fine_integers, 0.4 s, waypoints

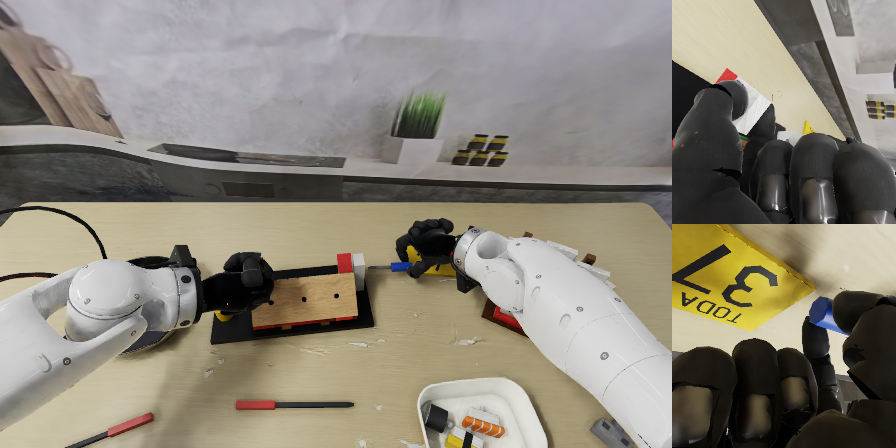R 607 -145 37, -13 49 -86, -99 -12 9, 14, tips -32 -151 183, -18 -169 182, -26 -129 97, -21 -133 86, 2 -125 79. L 549 136 109, 81 10 -58, 12 -99 -1, 10, tips -27 138 198, -10 152 189, -20 121 110, -9 124 99, -1 121 84. Camera 163 -12 615, 70 1 -72, 0 -100 -1
60665,-14550,3656,-20634,18759,6375,1398,-3185,-15106,18312,-1828,-16908,18184,-2560,-12920,9740,-2093,-13341,8631,200,-12481,7923,54850,13587,10901,-27387,-1565,-14030,970,-2661,13841,19798,-994,15172,18855,-2034,12123,10953,-871,12355,9893,-50,12147,8415

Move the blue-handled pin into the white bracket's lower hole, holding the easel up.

60736,-13968,4011,-21383,18379,5989,0,-3201,-15107,18312,-1831,-16915,18188,-2560,-12920,9740,-2093,-13341,8630,200,-12481,7923,54858,13588,10896,-27391,-1554,-14028,0,-2664,13869,19788,-990,15165,18851,-2034,12123,10953,-871,12355,9894,-49,12146,8416
